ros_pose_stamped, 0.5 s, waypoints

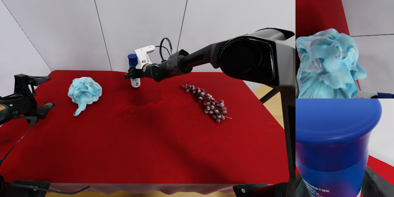R 507 47 110, 71 52 -47, 59 -81 -1, 47. L 301 342 151, 91 -12 -39, 36 -20 91, 99. Camera -1 -16 455, 67 -1 -74, 0 -100 1
right_pose: {position: {x: 0.5069, y: 0.0469, z: 0.1098}, orientation: {x: -0.815, y: -0.263, z: -0.490, w: 0.164}}
right_gripper: {position: 0.0469}
left_pose: {position: {x: 0.3006, y: 0.3422, z: 0.1507}, orientation: {x: 0.668, y: 0.500, z: 0.393, w: 0.387}}
left_gripper: {position: 0.0994}

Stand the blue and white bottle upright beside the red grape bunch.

right_pose: {position: {x: 0.4939, y: -0.0608, z: 0.1892}, orientation: {x: -0.818, y: -0.199, z: -0.523, w: 0.132}}
right_gripper: {position: 0.0395}
left_pose: {position: {x: 0.3003, y: 0.3424, z: 0.1505}, orientation: {x: 0.668, y: 0.500, z: 0.393, w: 0.387}}
left_gripper: {position: 0.0998}
